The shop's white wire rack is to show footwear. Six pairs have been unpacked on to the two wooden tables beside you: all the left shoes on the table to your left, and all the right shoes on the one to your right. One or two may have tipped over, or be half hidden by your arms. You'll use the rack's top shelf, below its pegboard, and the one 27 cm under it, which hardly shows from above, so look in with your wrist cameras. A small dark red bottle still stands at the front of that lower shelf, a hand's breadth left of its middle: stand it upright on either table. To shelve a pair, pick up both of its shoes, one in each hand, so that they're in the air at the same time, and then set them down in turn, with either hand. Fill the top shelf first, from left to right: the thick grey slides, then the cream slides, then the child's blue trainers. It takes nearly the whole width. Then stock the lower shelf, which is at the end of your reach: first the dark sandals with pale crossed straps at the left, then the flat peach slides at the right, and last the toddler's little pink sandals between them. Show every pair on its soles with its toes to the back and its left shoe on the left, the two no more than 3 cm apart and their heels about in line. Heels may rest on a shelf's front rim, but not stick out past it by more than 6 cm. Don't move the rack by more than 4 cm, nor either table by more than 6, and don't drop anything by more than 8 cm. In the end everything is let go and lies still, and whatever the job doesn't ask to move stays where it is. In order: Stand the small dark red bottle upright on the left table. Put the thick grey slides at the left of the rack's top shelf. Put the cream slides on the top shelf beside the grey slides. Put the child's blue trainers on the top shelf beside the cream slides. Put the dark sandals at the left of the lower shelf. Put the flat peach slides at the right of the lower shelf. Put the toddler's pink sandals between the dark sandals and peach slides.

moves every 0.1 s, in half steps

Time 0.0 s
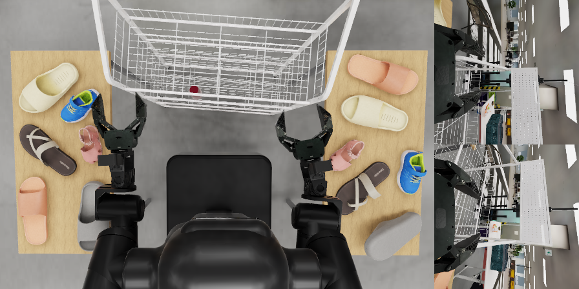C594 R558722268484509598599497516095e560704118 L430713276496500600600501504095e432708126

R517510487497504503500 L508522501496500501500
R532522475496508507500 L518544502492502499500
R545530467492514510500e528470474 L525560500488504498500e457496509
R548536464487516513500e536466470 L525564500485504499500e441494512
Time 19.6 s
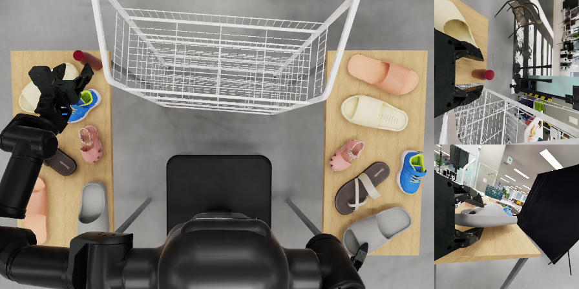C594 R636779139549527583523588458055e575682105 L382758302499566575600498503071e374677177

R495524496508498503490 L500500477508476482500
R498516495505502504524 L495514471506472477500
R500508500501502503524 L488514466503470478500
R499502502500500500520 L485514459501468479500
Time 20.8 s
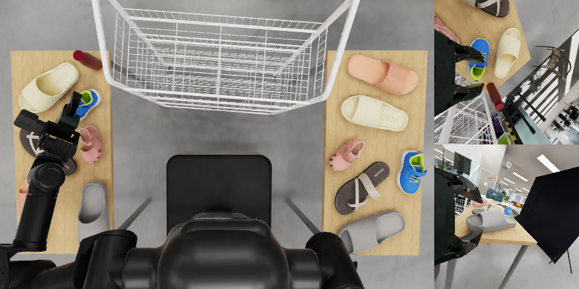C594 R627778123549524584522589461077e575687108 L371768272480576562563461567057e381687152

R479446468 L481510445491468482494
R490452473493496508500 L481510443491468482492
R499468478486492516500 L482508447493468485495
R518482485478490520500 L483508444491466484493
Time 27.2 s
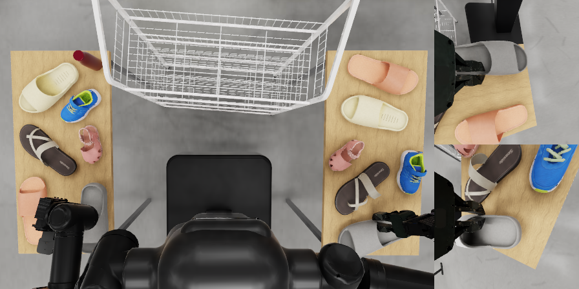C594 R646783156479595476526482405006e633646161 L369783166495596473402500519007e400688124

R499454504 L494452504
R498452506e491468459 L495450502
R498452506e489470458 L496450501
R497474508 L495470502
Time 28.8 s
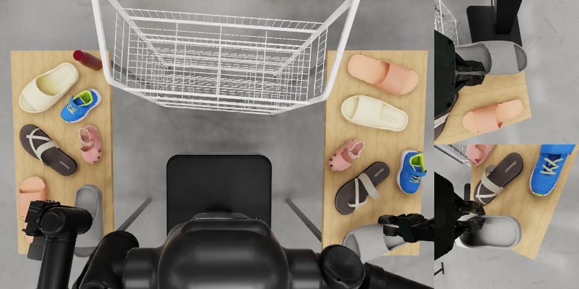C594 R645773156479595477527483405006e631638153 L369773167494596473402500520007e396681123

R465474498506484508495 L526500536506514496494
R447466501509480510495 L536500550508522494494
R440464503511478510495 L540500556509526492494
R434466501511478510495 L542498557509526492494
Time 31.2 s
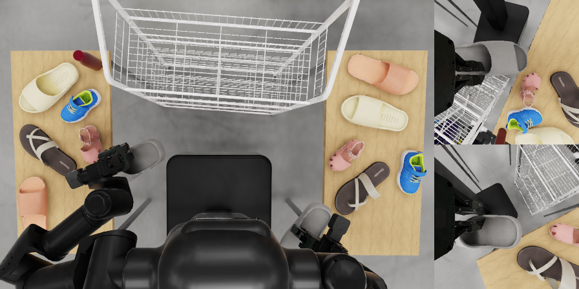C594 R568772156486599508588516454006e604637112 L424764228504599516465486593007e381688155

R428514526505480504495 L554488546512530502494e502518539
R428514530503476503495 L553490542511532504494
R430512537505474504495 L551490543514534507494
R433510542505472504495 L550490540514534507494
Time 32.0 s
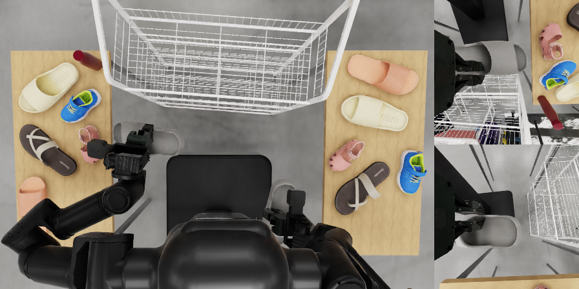C594 R545777171479598505598521494006e613671124 L444758246506594534516466593007e382693171

R460506562504462506495 L546488533512534508494
R469506566502460505495 L543484536513534511494
R472506569502460507495 L543484536513534511494
R478504571504462506495 L541484535513534513494
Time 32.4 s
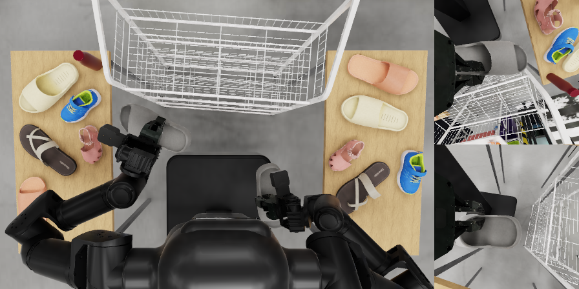C594 R538778183474596498594526522006e615690142 L453755253508591540541460582007e383695176

R482502570502462505495 L538484536513534513494
R482500566501462504495 L533486539511534512494
R484500571501462504495 L528486541510534514494
R482498564500462506495 L520490547509532516494
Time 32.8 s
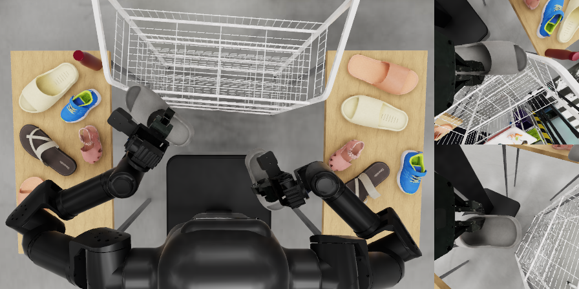C594 R534778194472595491585530544006e613701161 L459752260510589545562459567007e384695182

R486498567501462504495 L517494550509532518494
R486494561499462504495e487506631 L508498556507534517494e500482551
R487492563499462504495e485492630 L503500558503534516494e499478552
R493490557497462501495 L489498562502534518494
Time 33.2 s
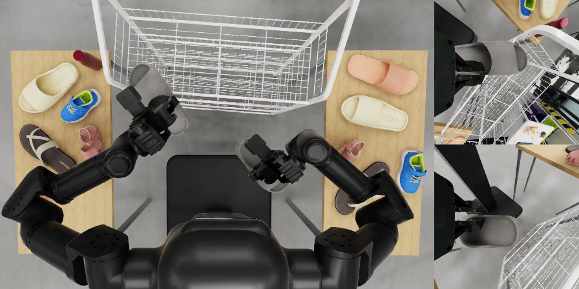C594 R530776207472594481565533568006e608704188 L462752271511589545583467545007e384692193

R486488554497464501495 L491498563502534518494
R485486550497466501495 L487498563501534515494
R491484550500466500495 L486498561498534512494
R490482543500466500495 L477494560498534512494
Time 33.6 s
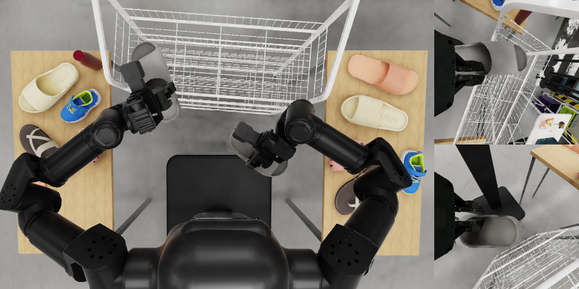C594 R527774217477593472546536581006e603696210 L460751283514590541595476521007e386687203

R486478540498468499495 L478494558497536509494
R483476537498468499495 L470492555495534509494
R483474537501466498495 L467490552495534509494
R478468533503464499495 L459494552492532510494
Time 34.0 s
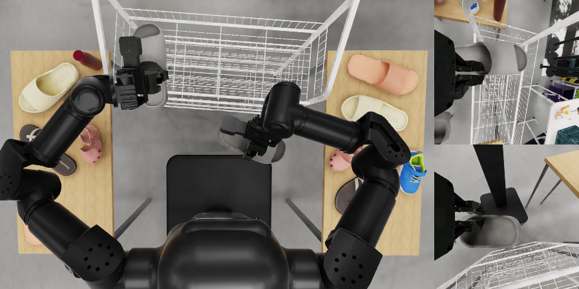C594 R524769223483593467528537589006e596686225 L455750292518592534598481498007e388682212

R473462529503462499495 L451498551488530511494
R470458526501462496495e443414569 L460526537494516506494
R469460523503464497495e441408562 L473544524
R487476525505478498495 L489542501
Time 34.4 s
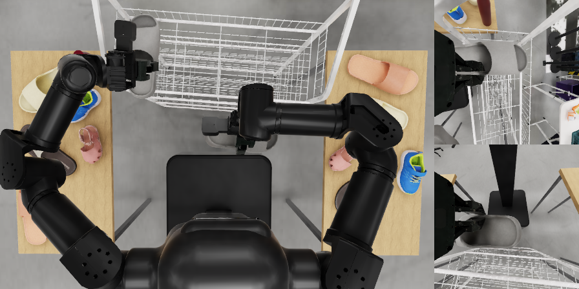C594 R516761229494594465502535594006e583670239 L447755299518594528598486485007e393680220

R490480516503484497495 L496526501
R484478509503482497495 L495524502
R480478510503482499495e463436523 L496524501
R489484509503486499495e470436519 L499520502
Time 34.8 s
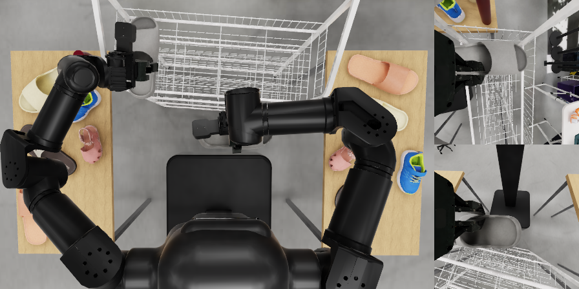C594 R513757230499594466492534594006e577662243 L446759300518594528598486485007e393681220

R495488515503490497495 L499516504
R496492505 L500510500
L500510500
Re497476503 L499514502
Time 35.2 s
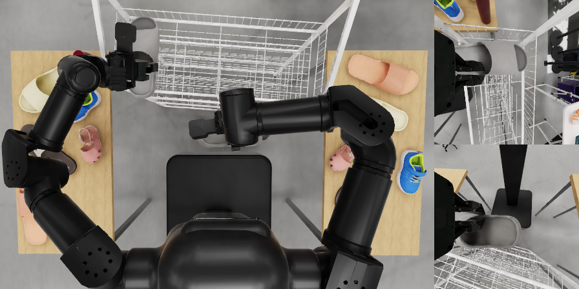C594 R512755232501594467488533594006e574656245 L445762300518594528598486485007e394682220

Re495472502 L499516502
R502500505 L499516502
L499512502
L500506500497500501518
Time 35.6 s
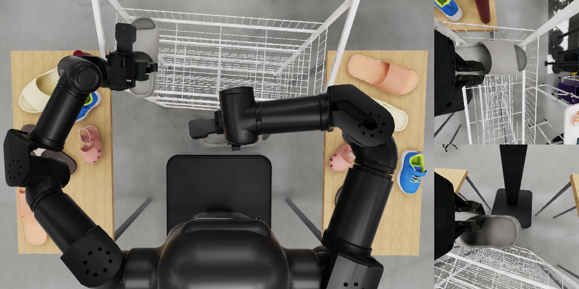C594 R512755232502594467488533594006e573654245 L445764301518595527598486485008e394682220

L503502499498500499518
L504500501500500500515
L500502500500500500506
hold
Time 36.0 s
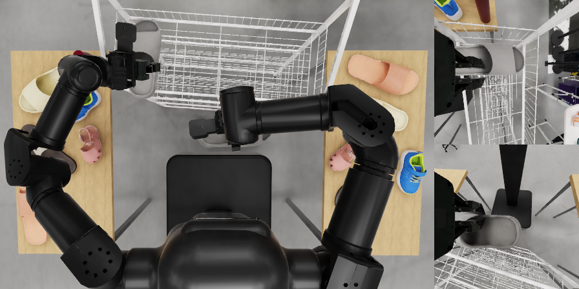C594 R512755232502594467488533594006e573653245 L445764301518595527598486485023e394682220

hold
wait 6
R496482511505488498495 L496478492
R491462520511478493495 L492454487
R481454531515472494495 L487436489
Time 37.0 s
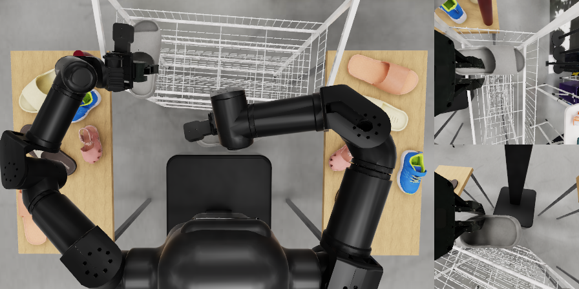C594 R511750235507596472479529593006e568647246 L444759298518595526598485486024e392680219

R479458542515472494495 L487432487
R474472550515472499495 L485450470501508504500
R471484554514474503495 L482470454498518506500
R474494557513476505495 L482488441494520504500
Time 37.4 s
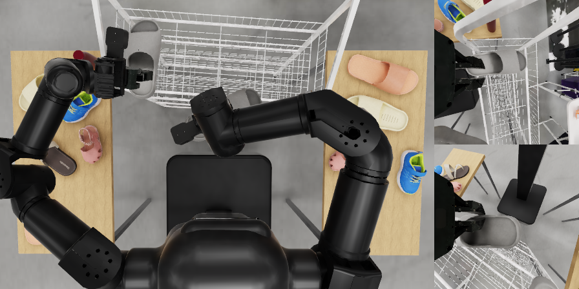C594 R505745244511598482462521590006e561638246 L441751292518595524597487480024e388676216

R472500558513474506495 L479498438494516506500
R472504556511474506495 L478506435492514506500
R472508556511474506495e501514503 L478510433490516505500
R474508559510472508495e507522504 L473510438489514507506
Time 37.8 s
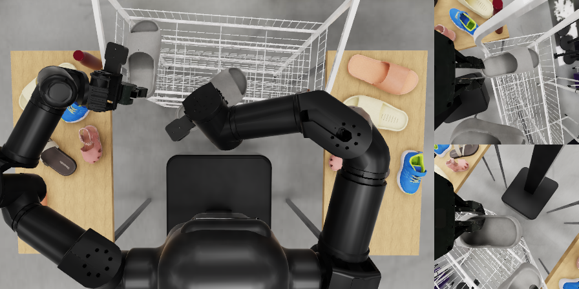C594 R498746258508600495441509580006e558637246 L436752277516598515594490468024e383674211

R470510551508474509495 L469510441491512508506
R472508558510474508495 L459514448493510508507
R472508558513470506495 L450516453492508510500
R474506559514470507495e508526503 L445518470494506511505
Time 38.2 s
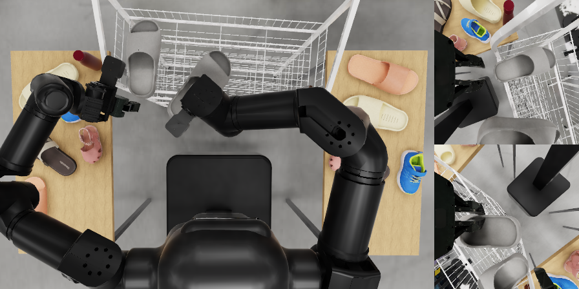C594 R491747270502600505424499565006e558638246 L427755267510599508592494462032e380672207

R474506559515470505495e511534504 L440520484496504511500
R472508552513472506495 L436520495498500512500
R469506555515470505495 L435522505502500511500e492484493
R470506555518470502495 L437520512502500511500e493482496
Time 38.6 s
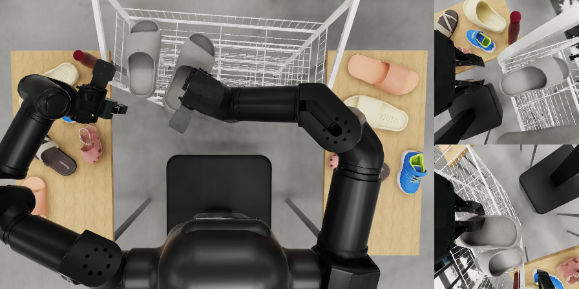C594 R484748281496599516412489545006e558643246 L414760267502600508592502461034e379670205

R470508555519470500495e495530502 L437516517502502511500
R471508554520472498495e495538502 L439516524503502510506
R471514547518474498495 L442516527503502510506
R474522540517476493495 L443514531505502510500
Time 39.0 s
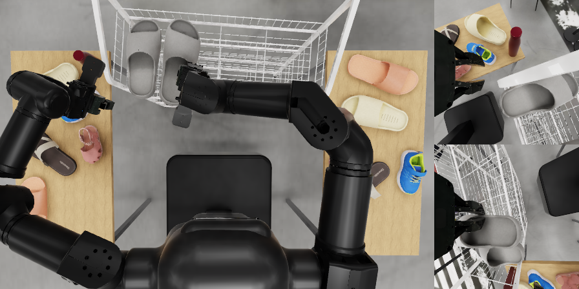C594 R478750292493595529404486523006e554649247 L400764272494599510591510459039e379669205

R481534536516482491495e471542499 L447514532505502510500
R485550525508492494495e486572497 L445510532504504508500
R484562509 L445510532504506508500e501484511
R484556503 L441508531503506510500e501484509
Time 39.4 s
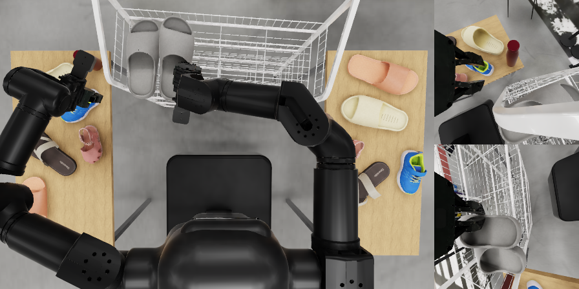C594 R475759297495594535402488516006e550659246 L391766278489598513589516457040e379668207

R486546504 L435508529503506510500
R489534502 L439510530503510510500
R492528499 L442514527503512510500
R494514500499500502519 L443512525501514509500
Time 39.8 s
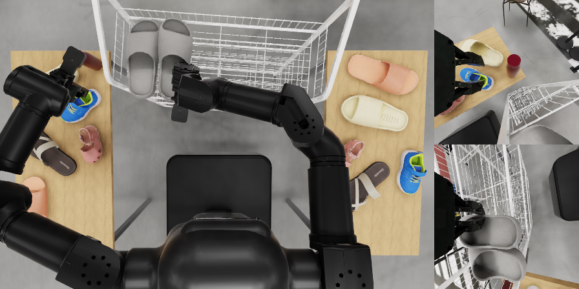C594 R473766298495594535402488516006e550672243 L377769284482597516584524451040e379667208

R497508497499500502519 L439510524501516511500
R498502499500500500515 L439508524501516511500
R501502498500502500506e504518495 L438508521499518508500
L434504520499520508500
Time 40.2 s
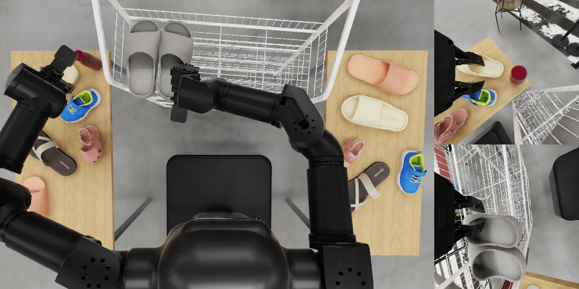C594 R472767298494594535402488517023e550674242 L363771289477595519573530439040e380667209

R503504497 L432502515499522510500
L435500510497520509500
L445498507497518508500
L454496505498514506500
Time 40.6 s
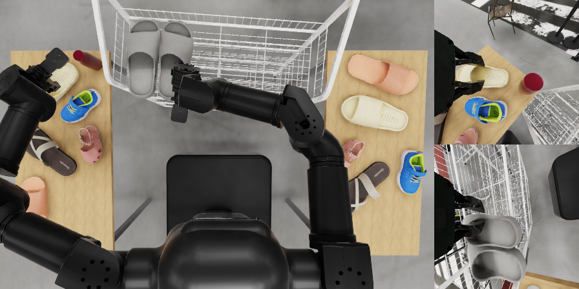C594 R473767298494594535402488517023e550675242 L351771291474594521561533428040e379667208

Re503518492 L472498501499506504500
Re503520492 L477498500499506504500
L478498501499510504500
L477498499499508504500
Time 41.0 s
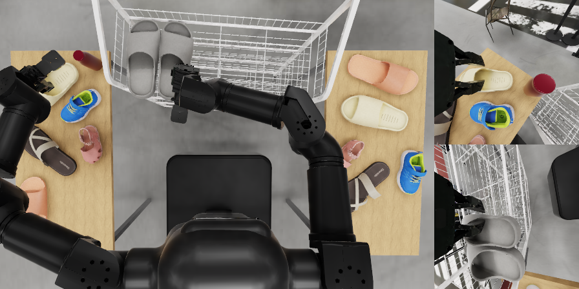C594 R472767297494594534402488517023e550677241 L347771292473594522556533424040e379666208

R501498503 L480496497499506504500
L483496500499506502500
L483498500499506502500
L482498498499504502500
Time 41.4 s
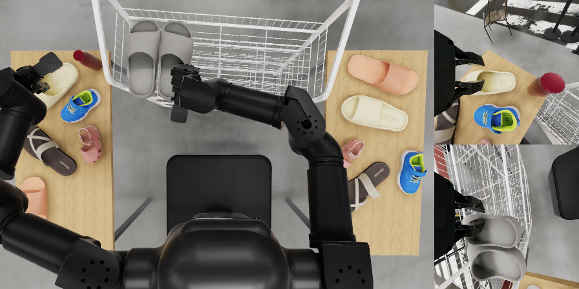C594 R473767297494594535402488517023e551677241 L343771291472594522551534421040e379666207

L484498499499504502500
Re501512496 L487498500
Re501512496 L494498500
hold
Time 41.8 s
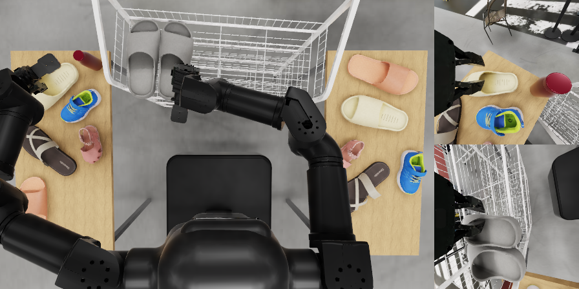C594 R473767297494594534402488517023e551678241 L342771291472593522550534420040e379666207

hold
hold
hold
hold
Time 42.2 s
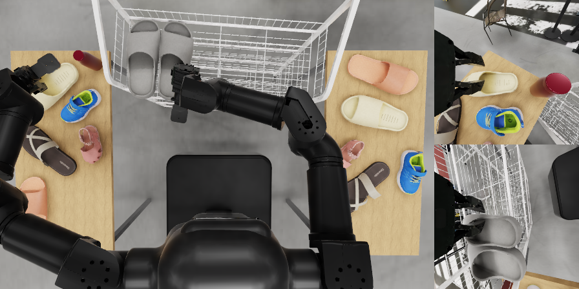C594 R473767297494594535402488517023e551678241 L342771291472593522550534420040e379666207

hold
hold
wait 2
R503478492
R503456484
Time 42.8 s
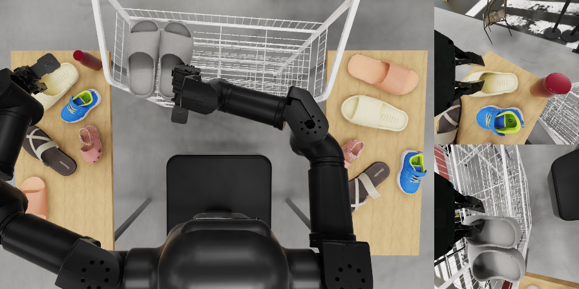C594 R474764296495594534402489518023e553678241 L342771291472593522550534420040e379666207

R496438480
R496432475
R506446481501482504500
R517464489499468508500
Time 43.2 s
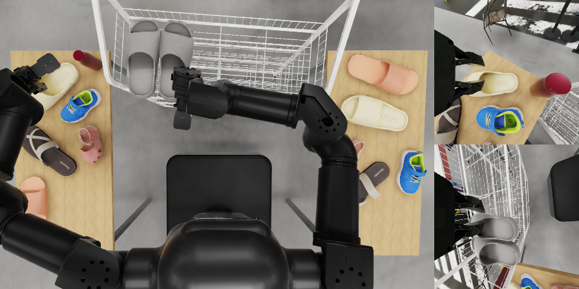C594 R474754292492594534402487512023e559674243 L342771291472593522550534420040e379666207

R544476494500468506500e577484499
R555478493501468504500e580484494
R560484491498470506500
R562482492499472504500
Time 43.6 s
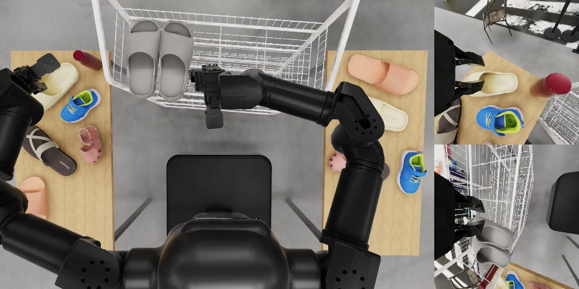C594 R487750291479594529402483487023e577669242 L342771291472593522550534420040e379666207

R564480492499476502500
R563482490499478504500
R563484490499480504500
R565484489499480502500
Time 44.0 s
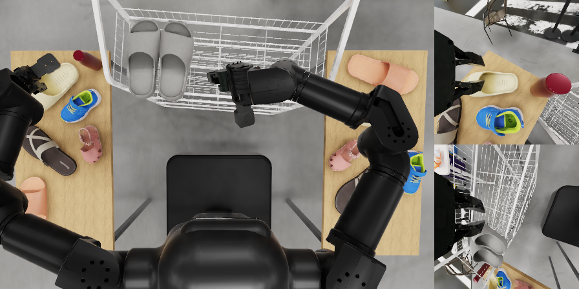C594 R501747289473593524406480472023e590664238 L342771291472593522550534420040e379666207

R561482487497482501506
R561482487497484501506
R561480487499484504505e546490476
R563480483497484503500e545492473
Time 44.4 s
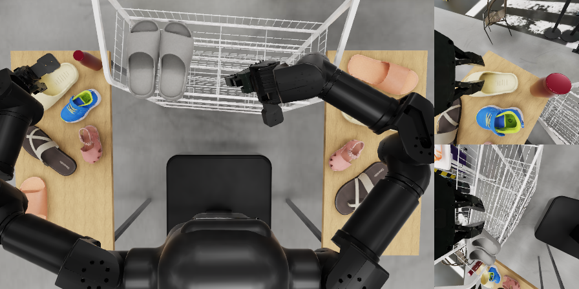C594 R513744286469593519410478462029e599661234 L342771291472593522550534420040e379666207

R561478483497486503500
R558478484497486501500
R560476485497486501500
R558476484497488501500
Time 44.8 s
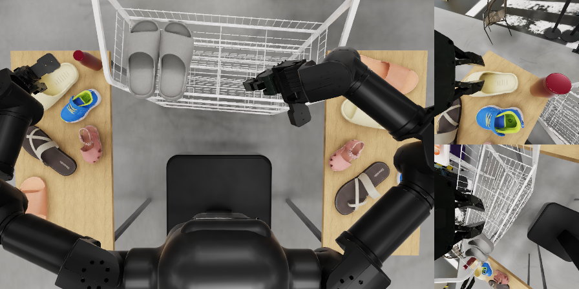C594 R527740282466593512416476452029e607657229 L342771291472593522550534420040e379666207

R560476485498490499505
R557474481497488501505
R557474481497488501505
R559474482496490499500
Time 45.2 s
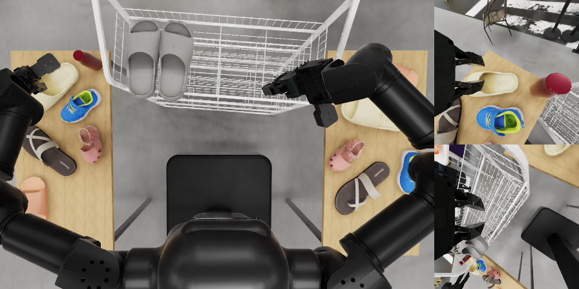C594 R541735278465594507420474446034e613654223 L342771291472593522550534420040e379666207

R557474481496492499500
R558474484496492499500
R559474482496492499500
R555474481496494499500
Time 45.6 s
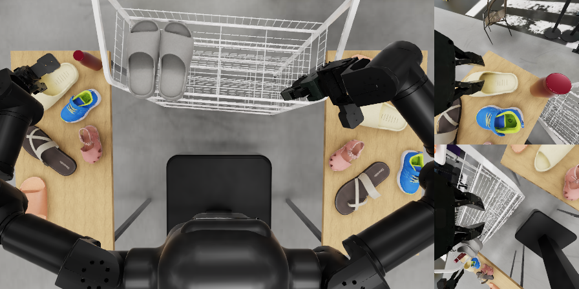C594 R553731273466594502422473443035e617651219 L342771291472593522550534420040e379666207

R557474481497494497500
R555476481497494497500
R557476481497494497500
R560478480495496496500
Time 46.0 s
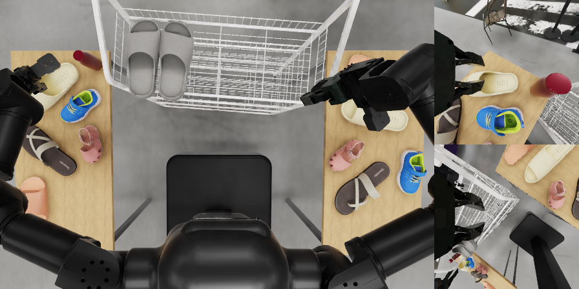C594 R565727270469595498424474441035e621649214 L342771291472593522550534420040e379666207

R559484482496498494500e515474475
R561488483498498495500e515472474
R564500486496498492500
R563510490496498492500
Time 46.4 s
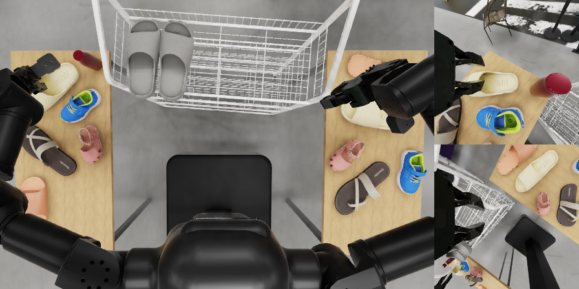C594 R579725267473596495423475441035e624645209 L342771291472593522550534420040e379666207

R557520494496498492500
R555528500498498493500
R550536502498498493500
R550540502498496495500e503494492
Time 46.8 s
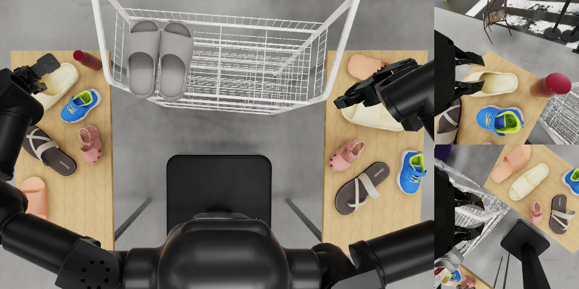C594 R592732267479597493423479440035e625646207 L342771291472593522550534420040e379666207

R551544507499494496500e502494494
R554544508500496494500
R551544505499494496500
R549546504501492496500
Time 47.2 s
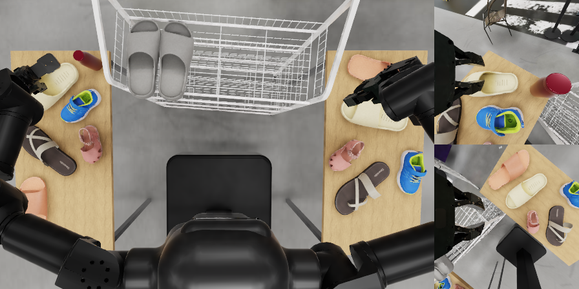C594 R603740270483598493425483436035e626646206 L342771291472593522550534420040e379666207

R550548502501492496500
R550546502499492496500
R552546501499490496500
R552544501501488496500
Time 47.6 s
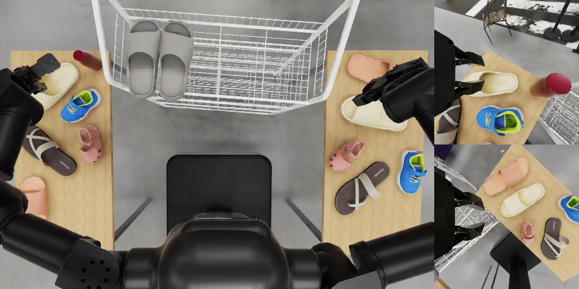C594 R614750271487599493430486430035e626649205 L342771291472593522550534420040e379666207

R551544499501488496500
R556544498501488496500
R556542496501486496500
R557540494501486496500
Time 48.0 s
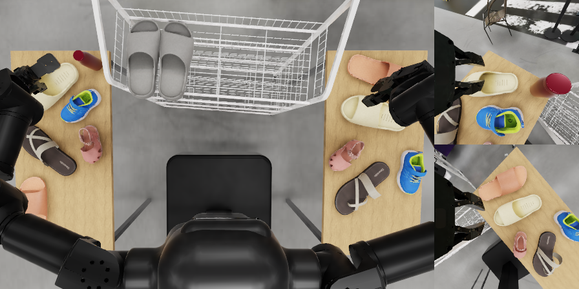C594 R624757272490599494436489424035e626651205 L342771291472593522550534420040e379666207

R558540492501486496500
R560538493501486496500
R560538491502486494500
R561536489502484494500
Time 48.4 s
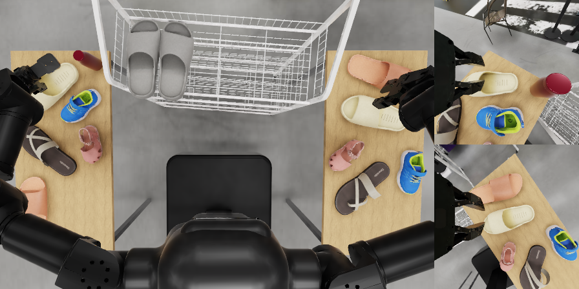C594 R638765271495600496446493416035e627654204 L342771291472593522550534420040e379666207

R534522493501490496500
R532518492501492496500
R534518495503488497500
R537520490501490496500
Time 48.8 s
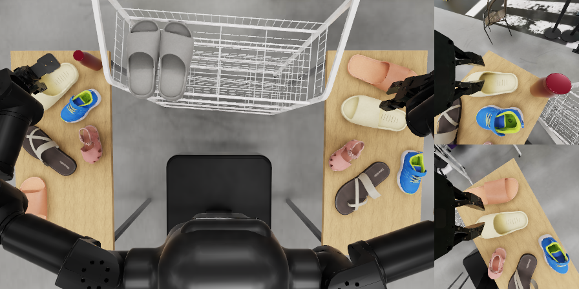C594 R645769270498600497452496412035e627656203 L342771291472593522550534420040e379666207

R522512493501494498500
R516510495501494498500
R516510497503492499500
R519510494501494498500
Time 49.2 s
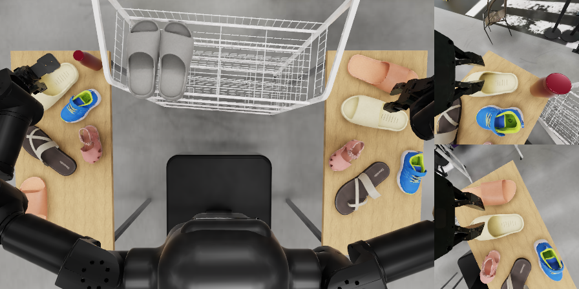C594 R649771269499600499456498410035e627657203 L342771291472593522550534420040e379666207

R517508493501496498500
R514508496501496498500
R510508495500496500500
R512506496501494498500
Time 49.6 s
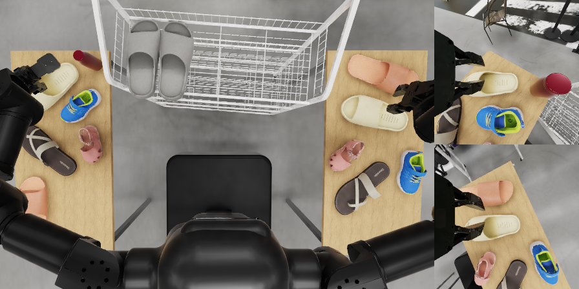C594 R653773268500600499459499409035e627658203 L342771291472593522550534420040e379666207

R509506499501494498500
R504504499
hold
R496502501
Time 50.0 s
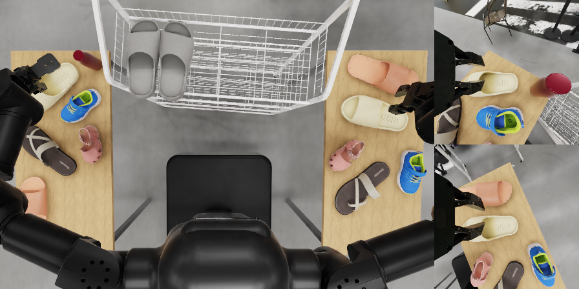C594 R654773268501600499460500408035e627658203 L342771291472593522550534420040e379666207

R494502500
R494502500
R496500501
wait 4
R500518500 L492522504
